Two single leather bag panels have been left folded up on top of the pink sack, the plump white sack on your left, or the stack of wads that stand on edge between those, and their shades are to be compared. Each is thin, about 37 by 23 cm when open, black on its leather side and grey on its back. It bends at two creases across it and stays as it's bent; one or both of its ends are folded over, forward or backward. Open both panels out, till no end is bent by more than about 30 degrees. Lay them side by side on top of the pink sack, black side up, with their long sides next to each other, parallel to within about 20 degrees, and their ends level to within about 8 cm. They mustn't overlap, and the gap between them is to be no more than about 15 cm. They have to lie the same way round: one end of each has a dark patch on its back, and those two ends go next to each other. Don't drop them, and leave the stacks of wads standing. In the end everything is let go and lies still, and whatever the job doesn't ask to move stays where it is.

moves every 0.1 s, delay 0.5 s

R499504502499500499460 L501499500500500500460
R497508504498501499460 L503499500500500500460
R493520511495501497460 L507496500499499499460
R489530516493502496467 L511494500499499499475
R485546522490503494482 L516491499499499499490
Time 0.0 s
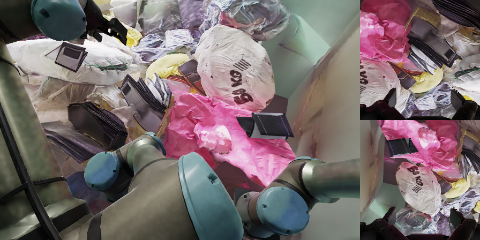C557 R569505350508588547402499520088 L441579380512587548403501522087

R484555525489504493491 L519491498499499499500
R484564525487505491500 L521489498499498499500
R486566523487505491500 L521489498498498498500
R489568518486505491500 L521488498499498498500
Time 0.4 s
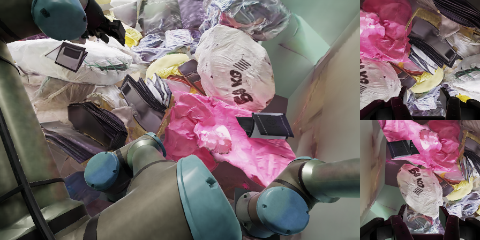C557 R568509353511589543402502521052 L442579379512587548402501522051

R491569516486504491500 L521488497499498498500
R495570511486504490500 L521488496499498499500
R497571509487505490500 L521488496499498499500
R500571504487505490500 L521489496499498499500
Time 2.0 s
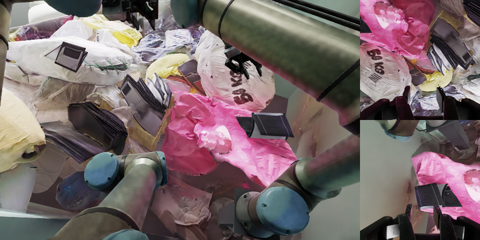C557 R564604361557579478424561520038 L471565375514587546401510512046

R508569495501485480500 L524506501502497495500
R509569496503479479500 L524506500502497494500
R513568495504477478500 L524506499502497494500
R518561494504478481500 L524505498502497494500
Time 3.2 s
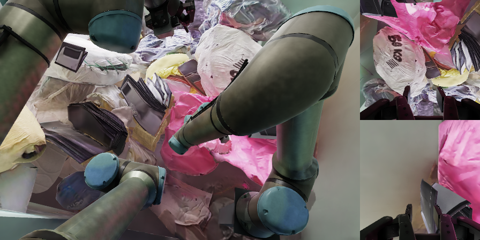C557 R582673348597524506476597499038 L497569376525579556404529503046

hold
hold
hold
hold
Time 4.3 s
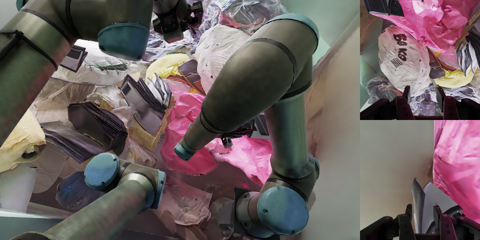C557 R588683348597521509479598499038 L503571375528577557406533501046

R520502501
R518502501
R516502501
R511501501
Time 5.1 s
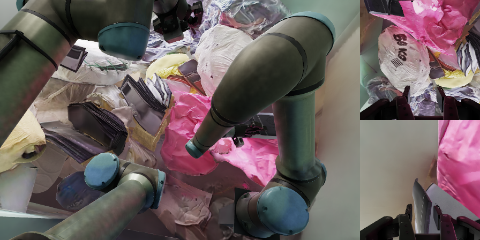C557 R602685349597521509479598499038 L503571375528577557406533501046

hold
hold
R500500500500500501462
R500500500500500501462
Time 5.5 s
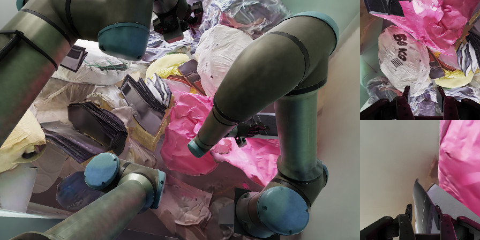C557 R605685349597521509479598499038 L503571375528577557406533501046

R500500500500500501463
R500500499500500500478
R500500499500500500492
R500500499500500500493
R500500500500500500493
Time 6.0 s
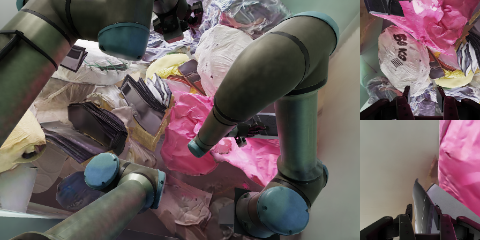C557 R605685349597522509478598499030 L503571375528577557406533501046

hold
hold
hold
hold
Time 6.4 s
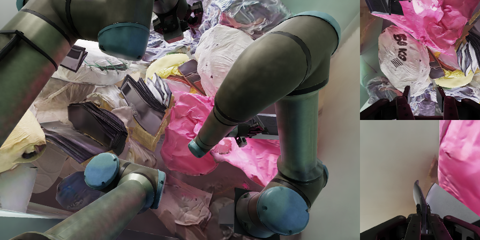C557 R605685349597522509478598499007 L503571375528577557406533501046

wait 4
R500498500
R500495500
R499487500
R499481500
R500472501
R500466501
R500461501
R500460501
R500459501
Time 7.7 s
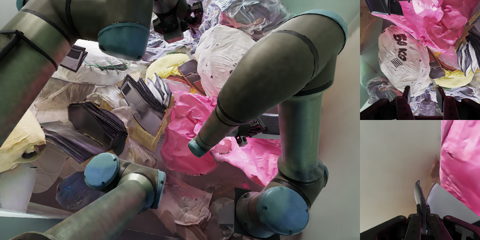C557 R605682349597522509478598499006 L503571375528577557406533501046

R500459501
R500461501
R500463500
R500470500
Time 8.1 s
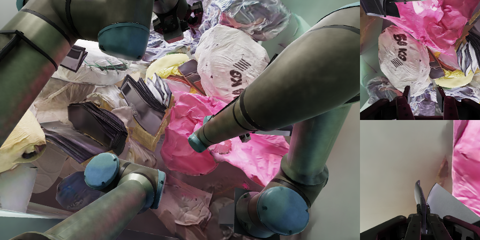C557 R605670349597522509478598498006 L503571375528577557406533501046

R500475500
R500486501
R500491501
R500497500
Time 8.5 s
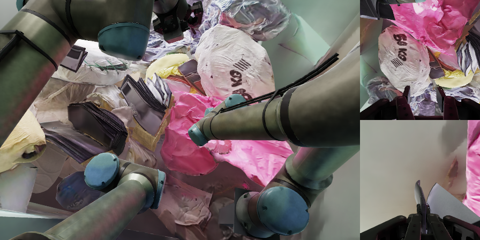C557 R605655349597522509478598498006 L503571375528577557406533501046

hold
hold
hold
hold
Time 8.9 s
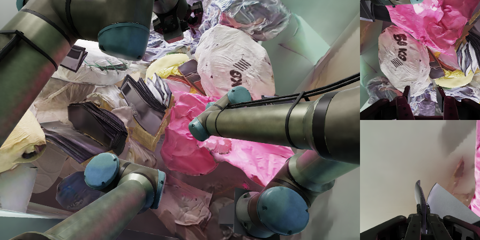C557 R605647349597522509478598498006 L503571375528577557406533501046

R498501502499500501494 L499502500499498498500
R497503504498500502494 L498505500499497496500
R490506509496499506494 L494514500497492491500
R486509513494499509494 L492520500495489487500
R477511521491496514494 L489530500492483480500
R473511526489495516494 L488535500491480476500
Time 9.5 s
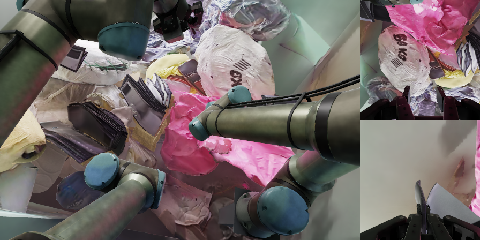C557 R605647349597522509478598498006 L503571375528578557406533501046

R468509531489492518494 L487539499490478473500
R467507533490491517494 L487539498489478472500
R465502537491487517494 L490537499490480474500
R464498538491485517494 L493534501491482476500
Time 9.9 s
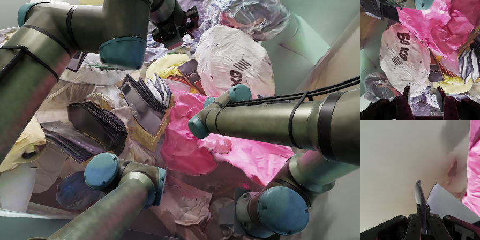C557 R602649352595528509472596494006 L501575375530577556409542492046

R462492540493483516494 L499529505494487482500
R461489541494482515494 L502526507495490486500
R461483543496480514494 L508522512498495493500
R462479543497478513494 L510521515498497497500
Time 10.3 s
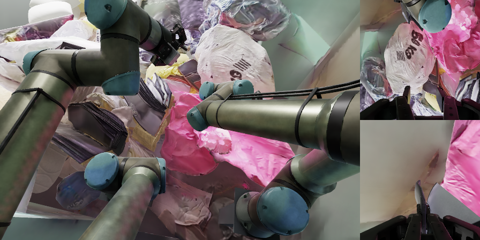C557 R589652364585552513452584476006 L496591374541571557437567461046

R462472543499476511494 L514521517
R463468542500476509494 L515521518
R465463540502476507494 L516521518
R467461538504476506494 L515521518
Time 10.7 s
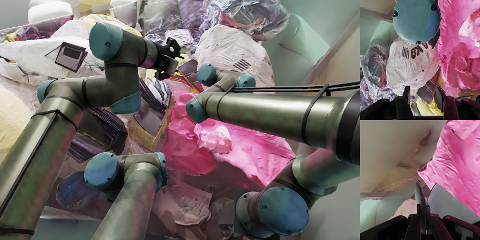C557 R576650376571567522444572459006 L496600376547566559459575448046

R474464530505480504494 L512518514
R480469524505484503494 L510515512
R489480514503491501494 L506508507
R493488509502494501494 L504505504
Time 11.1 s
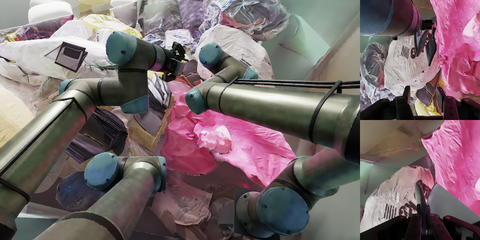C557 R560640394549577540451563440006 L501609383547566559462575446046

R498495503
R499498502
hold
hold
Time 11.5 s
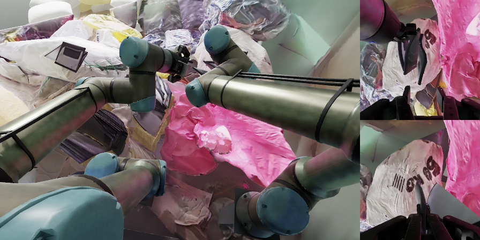C557 R551628404533577554463564432006 L505615388547566559462575446046

hold
L502499502501501500500
L505499503502501501500
L511501507503503503500
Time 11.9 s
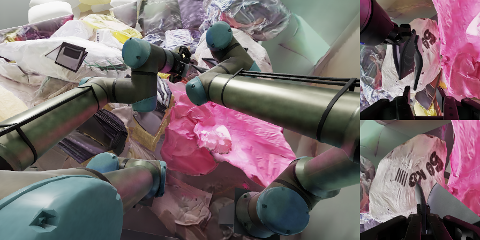C557 R550626405531577557465564432006 L506616388547566559462575446046

L515503510504503504500
L516507513503503503500
L515510512502502502500
L512513513
L511514513
L509513512
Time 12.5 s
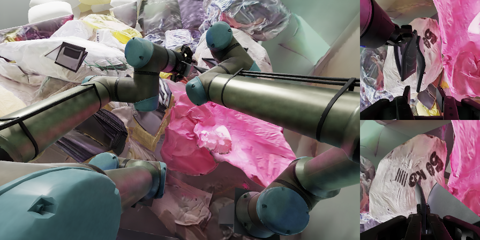C557 R550626405531577556465564432006 L508616390547565559460576449046

L509512510
L506508507
L504506505
L502502502
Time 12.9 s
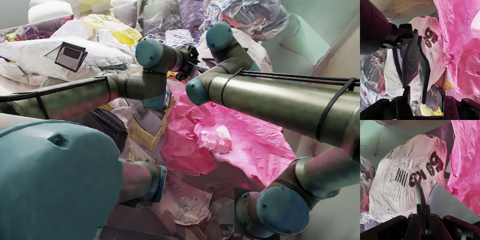C557 R550626405531577557465564432006 L513619394547565560457576452046

hold
hold
hold
hold
